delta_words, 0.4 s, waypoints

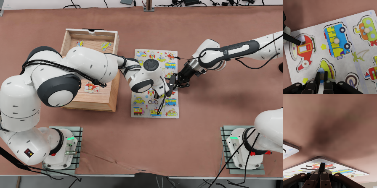R 190 1024 376, -54 64 -54, 71 -1 -71, 0. L 100 1021 342, 21 98 -6, -29 0 -96, 12. Camera 1041, -2 95 31, 100 2 0

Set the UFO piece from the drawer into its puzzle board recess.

R left 8 down 21 away 5 tipaway 0 L right 0 tipaway 0 open 17
